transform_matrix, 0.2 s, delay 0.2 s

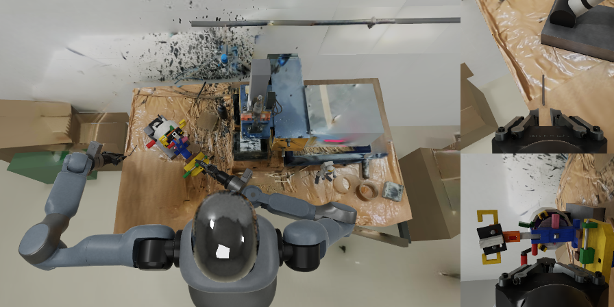R 368 141 200, 59 80 -13, -7 -10 -99, 0. L 453 538 48, 43 -22 -87, -46 -89 0, 18. Camera -16 -15 1283, 36 1 -93, -1 -100 -1
right matrix: 0.806 -0.075 0.587 0.368 -0.591 -0.102 0.800 0.141 0.000 -0.992 -0.127 0.200; gripper: 0.000
left matrix: 0.776 -0.457 0.435 0.453 -0.398 -0.890 -0.223 0.538 0.489 0.000 -0.872 0.048; gripper: 0.018

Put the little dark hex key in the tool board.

right matrix: 0.807 -0.075 0.585 0.368 -0.590 -0.101 0.801 0.141 -0.001 -0.992 -0.126 0.200
left matrix: 0.769 -0.466 0.438 0.458 -0.404 -0.885 -0.232 0.536 0.496 0.002 -0.868 0.038; gripper: 0.012
